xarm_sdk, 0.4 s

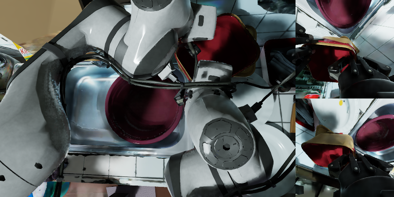R 548 -178 342, 54 4 -84, -46 85 -25, 13. L 669 -156 348, 26 -17 -95, 79 60 11, 11. Camera 358 -130 916, 24 15 -96, 2 -99 -14
right.set_servo_cartesian([547.6, -177.9, 341.7, -163.4, 28.6, -143.4])
right.set_gripper_position(126)
left.set_servo_cartesian([669.5, -156.0, 348.3, 173.4, 17.1, 125.4])
left.set_gripper_position(109)

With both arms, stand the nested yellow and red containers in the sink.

right.set_servo_cartesian([464.0, -81.0, 342.4, -164.5, 27.0, -132.9])
right.set_gripper_position(1)
left.set_servo_cartesian([580.8, -32.1, 335.3, 174.8, 15.6, 138.1])
left.set_gripper_position(0)
